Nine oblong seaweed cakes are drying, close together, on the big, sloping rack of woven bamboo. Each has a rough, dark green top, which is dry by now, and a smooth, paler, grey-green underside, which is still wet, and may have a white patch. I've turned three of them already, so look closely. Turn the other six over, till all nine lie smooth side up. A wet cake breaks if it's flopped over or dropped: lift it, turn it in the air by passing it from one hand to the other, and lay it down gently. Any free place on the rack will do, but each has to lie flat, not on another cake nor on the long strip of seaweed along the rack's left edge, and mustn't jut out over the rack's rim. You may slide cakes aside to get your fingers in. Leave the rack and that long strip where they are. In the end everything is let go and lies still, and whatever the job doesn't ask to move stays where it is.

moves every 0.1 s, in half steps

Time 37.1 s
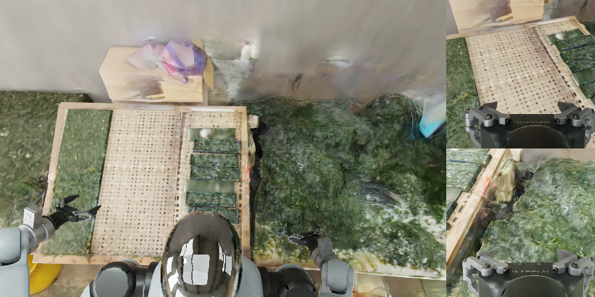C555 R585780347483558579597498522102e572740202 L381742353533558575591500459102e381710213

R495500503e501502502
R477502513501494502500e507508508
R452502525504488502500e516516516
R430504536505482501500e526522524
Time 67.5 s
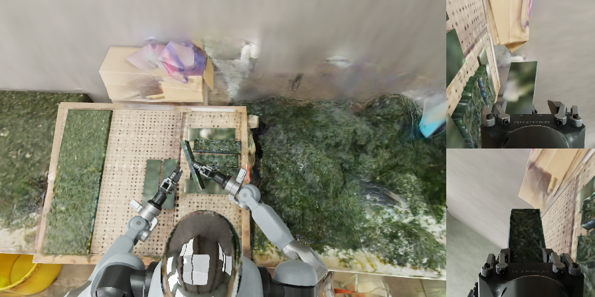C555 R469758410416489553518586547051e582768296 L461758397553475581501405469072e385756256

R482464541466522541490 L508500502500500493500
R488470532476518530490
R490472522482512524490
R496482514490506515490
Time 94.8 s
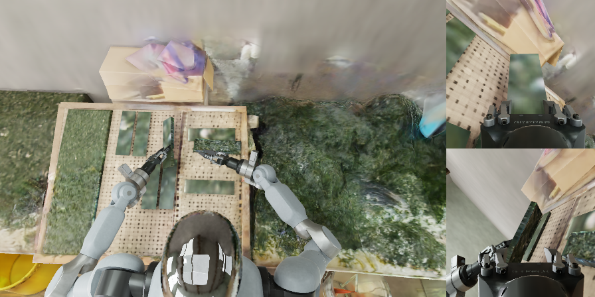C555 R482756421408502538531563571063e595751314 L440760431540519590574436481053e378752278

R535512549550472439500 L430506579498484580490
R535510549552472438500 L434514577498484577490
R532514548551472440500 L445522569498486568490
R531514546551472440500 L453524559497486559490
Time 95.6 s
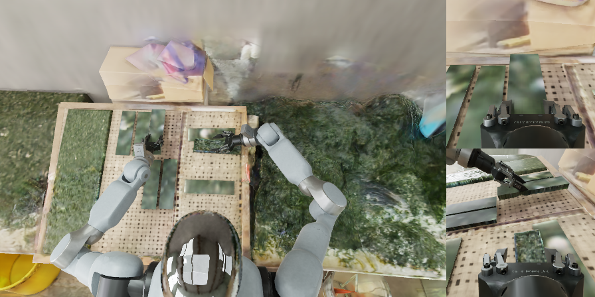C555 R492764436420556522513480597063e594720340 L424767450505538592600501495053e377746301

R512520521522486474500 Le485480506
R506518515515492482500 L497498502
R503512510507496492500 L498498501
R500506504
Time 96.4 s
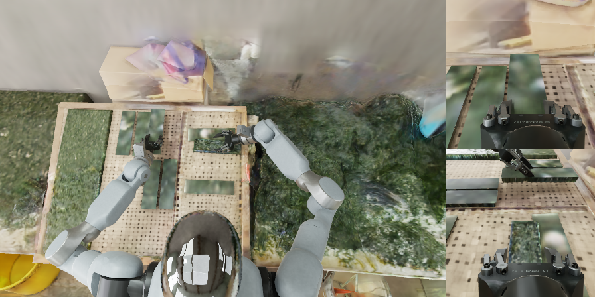C555 R493767439425562523505471596063e592717343 L423767450504538593600501495053e375742302

hold
hold
hold
hold
hold
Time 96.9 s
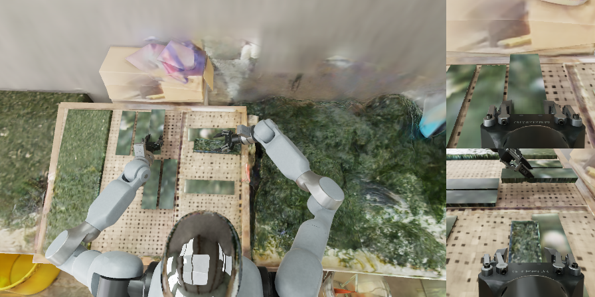C555 R493767439425562523505471595063e592717343 L424768450504538592600501495053e375742302

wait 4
R499504503 L501506502
R497508506 L501512502
R496518509 L500526504
R496528509 L501536509
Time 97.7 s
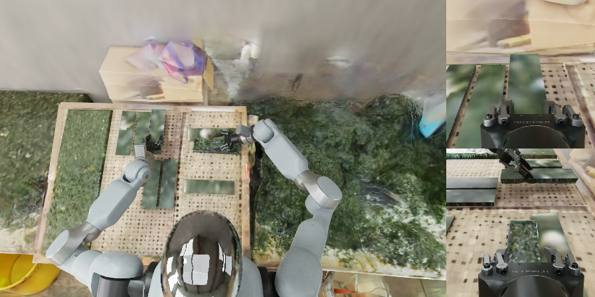C555 R492769440425562523505470595063e590717344 L424769451504537593600501495053e375743302

R500532507 L501542509
R502530508 L499540510
R503524505 L498530508
R502522503 L499524505
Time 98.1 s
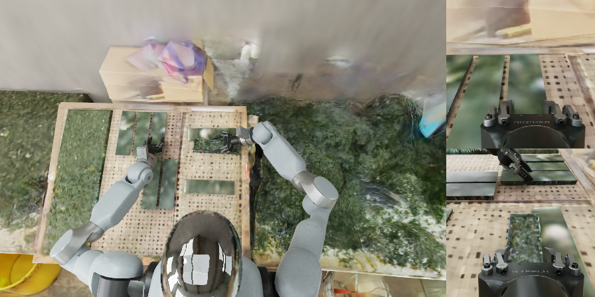C555 R492774441425562523505471595063e588719344 L424776452504537593600501495053e377745303

R501518495 L499512503
R499516487 L501508502
R500512488 L500506500
R503508494 L500506500
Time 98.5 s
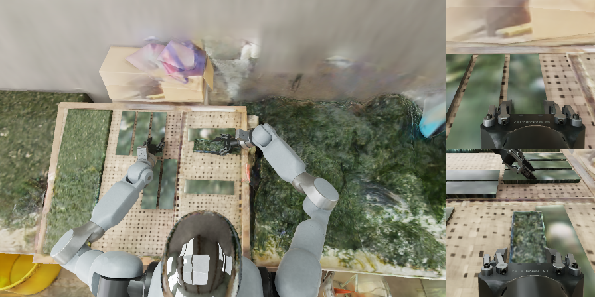C555 R492776440425562523505471595063e589720344 L424776453504537593600501495053e377745303

R503508498500500500492 L500506500
R503510501500500500492 L500506500
R503510501 L500506500
R502508499 L500506500
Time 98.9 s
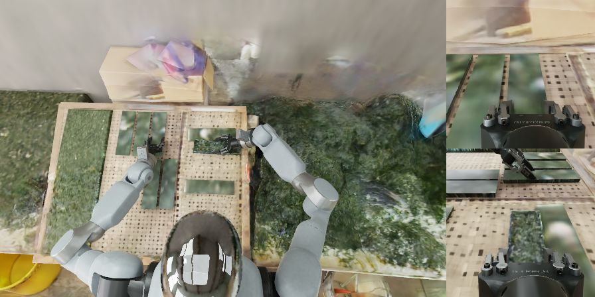C555 R492776440425562523505470595056e589720343 L424776453504537593600501495053e377745303

R502508499 L500506500
R501508497 L500506500
R501506497 L499506498
R501504497 L499506498
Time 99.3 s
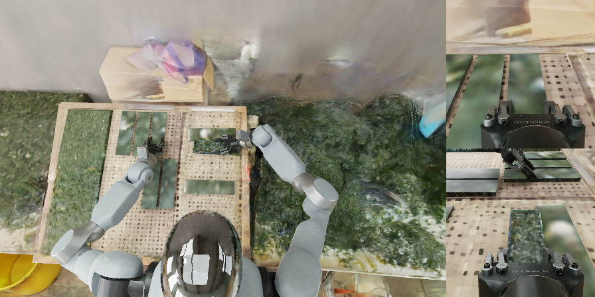C555 R492777440425562523505470595055e589721343 L424776453504537593600501495053e377745303

L501506497
R500502500500500500480 L499506498499500498514
R500500500500500500480 L499506498499500498511
R501500502500500500483 L499504498500500500509
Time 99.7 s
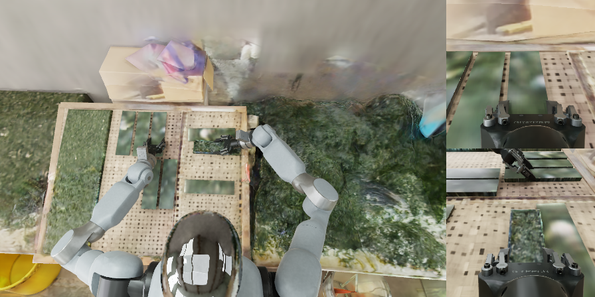C555 R492777440425562523505471595053e589721343 L424777453504538592600500495062e377745303

R501500502500500500483 L501496502
R501500502500500500484 L503494501
L503494501e495492503
L501494502e495492503
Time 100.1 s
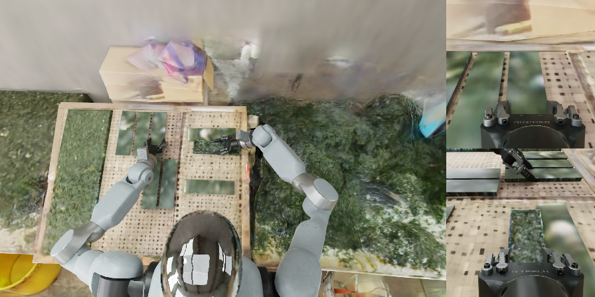C555 R492777440425562523505471595052e589721343 L424777453504538593600500495063e377745303

L498496501
hold
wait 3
R500492500 L501492497
R500484496 L501484495
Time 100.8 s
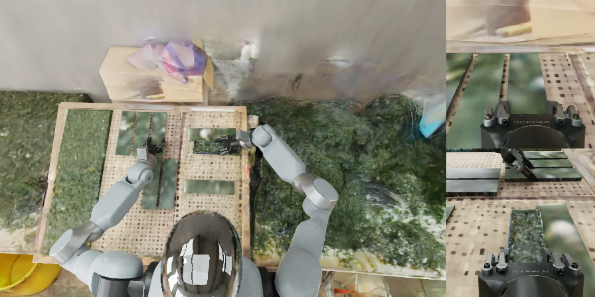C555 R492777439425562523505471596052e589720343 L424776452504537593600500495063e376744303

R498466489 L500468488
R496448489 L500456484
R487436485496504509490 L515450466501504486500
R482434480491508517490 L529452451501506474500
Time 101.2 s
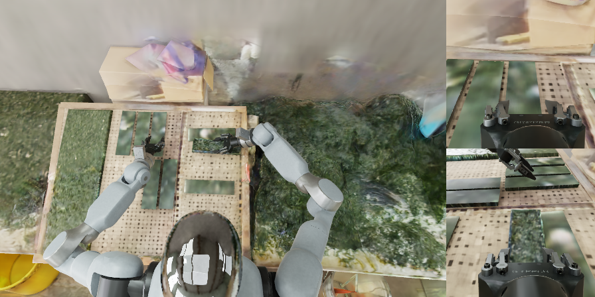C555 R491769436424561523508474596052e592720342 L426768447508537593600494494063e373741299

R477448476481512527490 L541464435502510460509
R474460476474516536490 L554470425503514445509
R470474476467522542490 L558484413504514435507
R469476474461524548490 L564486410505516428500e500518403
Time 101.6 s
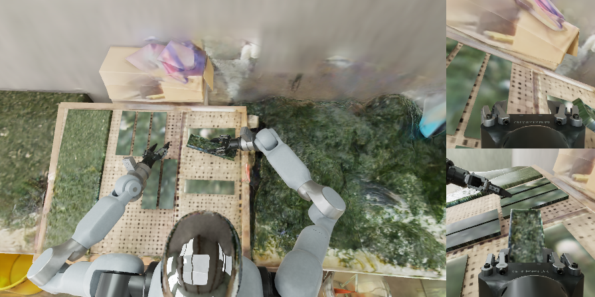C555 R486763432413544522525500597052e594727336 L437762432531526591587453484071e369740284

R465476472457526553490 L567494404502518423500e517534402
R466474473454528557490 L562490407502516420500
R461474469452530560490e484602428 L560490408503516422500
R460474467450530561490e474606418 L557494411502516423500
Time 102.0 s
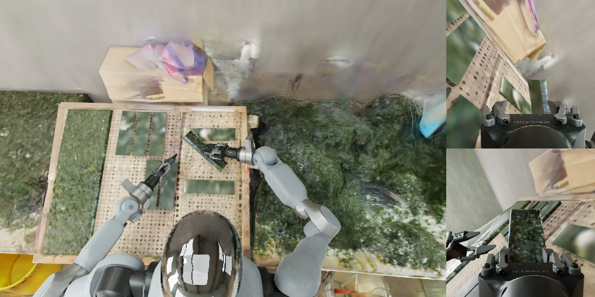C555 R479760427407516532536544582052e592745325 L452759412551499586544415472072e375748267

R456470463451530563490 L547500422499512431500
R460468467454530561490 L543502431500512440500e564550447
R462470466457526557490 L536504447501510453500e557542463
R466470469458526555490 L525506463500506463500
